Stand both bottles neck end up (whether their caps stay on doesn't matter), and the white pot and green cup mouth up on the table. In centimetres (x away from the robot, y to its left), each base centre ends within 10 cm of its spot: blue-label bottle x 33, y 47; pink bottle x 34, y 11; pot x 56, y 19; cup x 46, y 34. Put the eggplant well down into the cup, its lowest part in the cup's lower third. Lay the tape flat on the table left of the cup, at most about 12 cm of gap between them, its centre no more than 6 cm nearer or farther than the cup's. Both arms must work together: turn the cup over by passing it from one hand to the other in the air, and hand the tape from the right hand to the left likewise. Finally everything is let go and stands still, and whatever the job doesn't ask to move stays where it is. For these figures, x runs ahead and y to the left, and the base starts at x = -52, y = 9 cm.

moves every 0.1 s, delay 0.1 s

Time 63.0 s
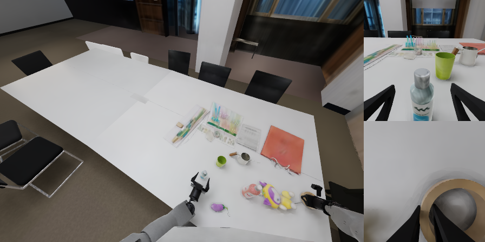C551 R707745282510591541596501474018e650613211 L537724313550499587587500450078e447651216 E500551

R506487499
R503492499 Le503501495
R502493499 Le503501494
R503492499
R504490499 L503500498
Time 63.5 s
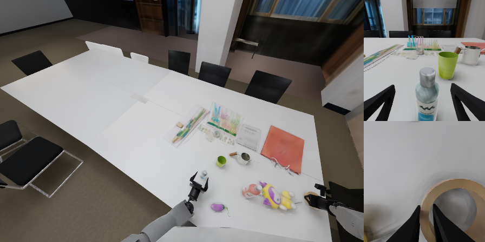C551 R707741282510591541597501474018e654609208 L535725313549499587587500451078e447651215 E500551

R506490499
R506493499
R504497499
R503498500
R502499500
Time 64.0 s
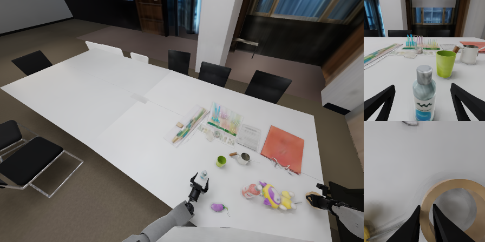C551 R708739282511591541597500474018e655606207 L535725313550499587587500450078e448651214 E500551

R502499500
R502499500
R502499500
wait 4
R493495503500500502490 L501496502498501497500
R485490506501500504490 L501493503496503495500
R477483509503499506490 L500488506495503492500
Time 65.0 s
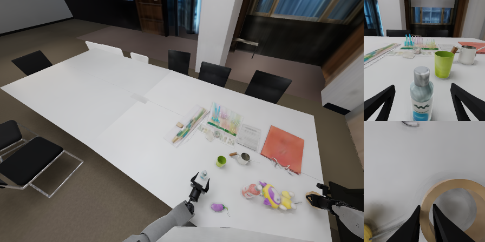C551 R706738283510591541596502473018e656605207 L537724313552500586586497448078e447651214 E500551

R474480510503499507490 L497487508494504491500
R473480508502498508490 L495488509494503491500
R473480508502498508490 L496487509494503491500e491499496
R472479509503499508490 L498484510494504490500e494499495
R470479509503499508490 L499484509493503490500
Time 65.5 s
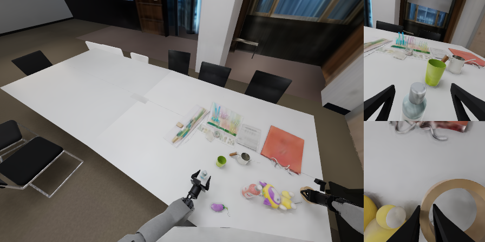C551 R694728289498589546595516474018e661596203 L538717316558500582580477444078e443650214 E500551

R480488505502499505490 L501492502495502494500
R480488505501498506490 L499494501495503495500
R476484507502499507490 L499492504494504492500
R468479510503498509490 L497488507493504491500e495499497
R481485507502498505490 L497492506495502495500e499500496
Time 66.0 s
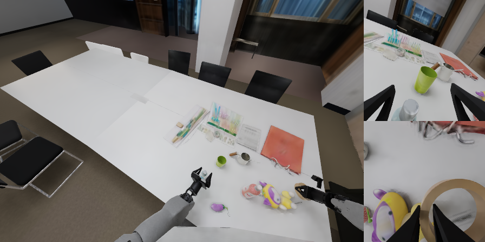C551 R681720293486586549593529476018e665589202 L540712318563500577571460442078e441650214 E500551

R481487507502499505490 L498492507495501494500
R474486509502499508490 L503495502493503492500
R466482511503498510490 L502493505492504491500
R480488508502499506490 L501494505495503495500
R480489509502499506490 L498494507495502495492
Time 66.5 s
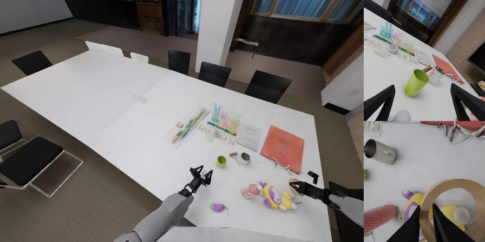C551 R669712298475581553589541479018e667583202 L541708320567500574562445444078e441650214 E500551

R473489509502499508490 L498495507493503493492
R464486511502498510490 L499492510492504491495
R476490508502499507490 L498494508496502495500
R479491509502499506490 L498494508495502495495
R473490510502499508490 L499495507493503493495
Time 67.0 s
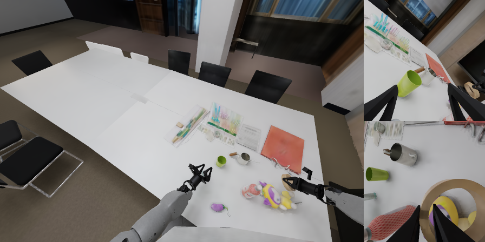C551 R658707303465576555583552481018e667582203 L542705322572500570551432448068e440650215 E500551

R463488513502498511490 L500494508491504492500
R474492510502499508490 L499495508495502495500
R475492512502499507490 L499494509495502495495
R469491512502499509490 L500495508493503494495
R462488515503498511490 L501495509491504492500
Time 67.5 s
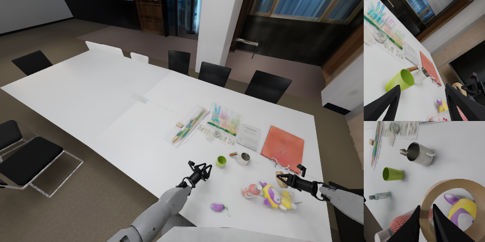C551 R645702307454570555576563484018e667585203 L543704324576501565539420455059e440650217 E500551

R473491511503499508490 L500495508495503495500
R475492510502499508490 L500495509495502496495
R469490512502499510490 L500496507492503494495
R463488516502499511490 L501494508490504492500
R472492511502499508490 L500495508494503495500
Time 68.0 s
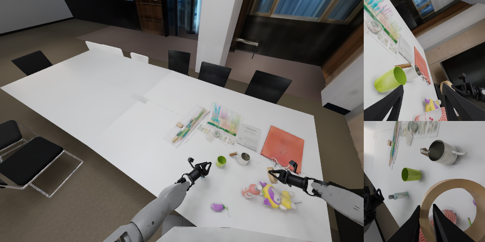C551 R633698312444562556567573487018e665589203 L544701327579501561529412463054e440650219 E500551

R473492511502498508490 L500495509495502496494
R469490512502498509490 L501495508492503495494
R464487516503498511490 L502495508490504493500
R473491511502499508490 L501495508494502495500e506501503
R473491511501499508490 L501495509494502496495e506501503
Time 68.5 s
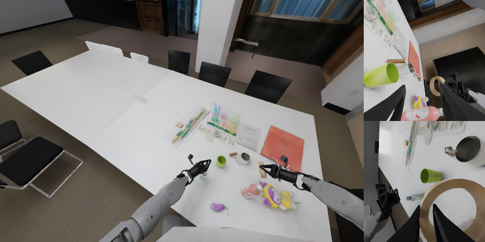C551 R619693318435551556557582491018e662596204 L544699330583501556518405474048e440650222 E500551

R469490511501498509490 L503496506492504494495
R464488514502498511490 L504495506490504493500
R472490512502499509490 L502497506493502496500
R472491511502498508490 L502496507494502497500
R468490512501497509490 L502495508492503495500
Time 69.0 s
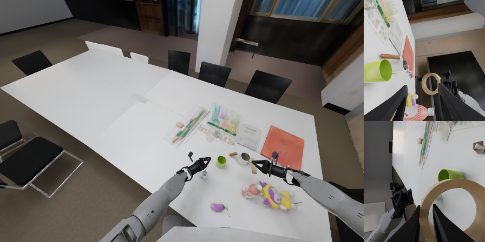C551 R606689323427541554545589493018e657603206 L545698332586501550508401487043e442650224 E500551

R464486516502497511490 L502494510490504494500
R473489512502499508490 L501496509494502497500
R474491511501499508490 L501497506497501499500
R470491511501497509490 L501499504496501498500
R464489514501497511490 L501498504495502497500
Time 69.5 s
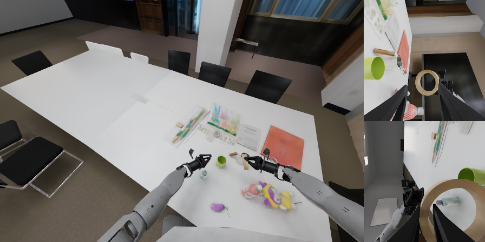C551 R594685327421531552534594495018e653609209 L546696334588500547502400497043e443650227 E500551

R472489513502498508490 L501499503497501499500
R474489512502498508490 L500499504
R470488512501497509490 L499500503
R465487515501497510490e487514518 L499499503
R472490511501498508490e492509515 L499499503
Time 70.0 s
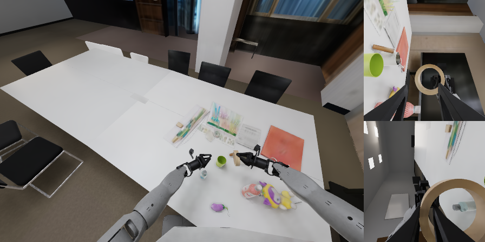C551 R581681333415519549520598497018e647617213 L547696334589500545500400501043e444650227 E500551

R477490511502498507490 L499500502
R481489513502499507490
R479492511501498507490
R477490509501498507490
R481492507501498505490e496503513
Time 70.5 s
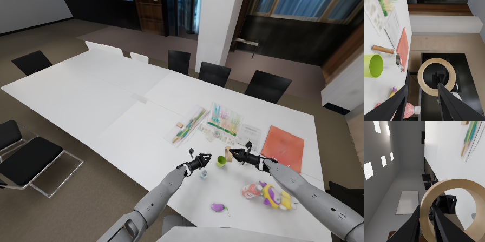C551 R570677337412509546509600499018e643621219 L547695335589500545500400501043e444650228 E500551

R488496505500499503490e501498512
R492496506500499502490
R497493509501500502490
R495494507501500503490
R492495505501500503490
